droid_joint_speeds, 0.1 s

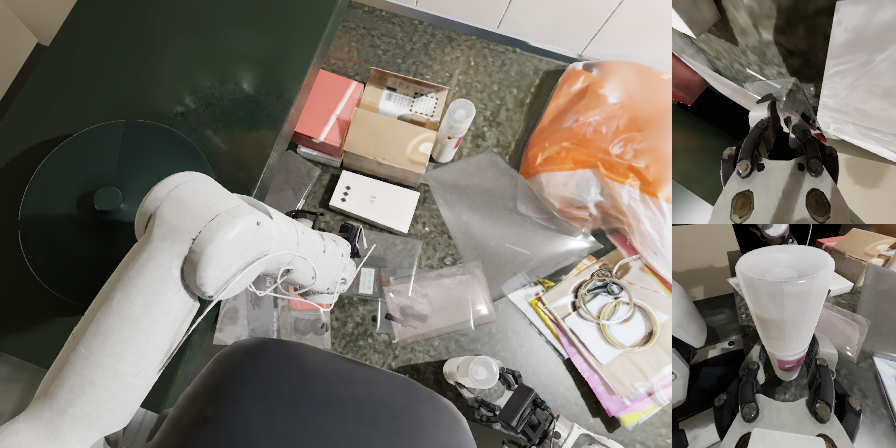R joints -25 2 -28 -107 -58 -19 -47, 244 -237 97, 40 89 -23, 91 -41 0, 55. L joints 155 106 -111 -92 -11 18 -46, 429 168 30, 42 45 -79, -88 0 -47, 0. Camera 184 -8 987, 27 8 -96, 29 -96 0

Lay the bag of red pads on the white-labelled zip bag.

[0.00, 0.00, 0.00, 0.00, 0.00, 0.00, 0.00, 0.88, -0.08, 0.02, -0.07, -0.09, 0.17, -0.13, -0.04, 1.00]
